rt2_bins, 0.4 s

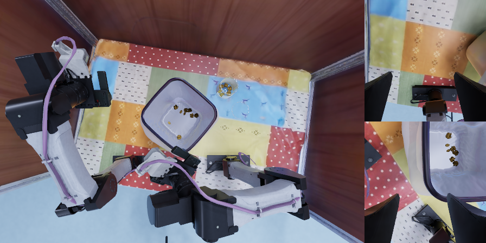R 65 15 305, 52 37 -77, 74 -64 19, 67. L 271 278 311, 45 2 -89, 1 -100 -1, 86. Camera 151 -5 869, 6 0 -100, -1 -100 0

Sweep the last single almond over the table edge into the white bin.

0 128 128 129 128 129 128 57 128 128 128 128 128 128 0
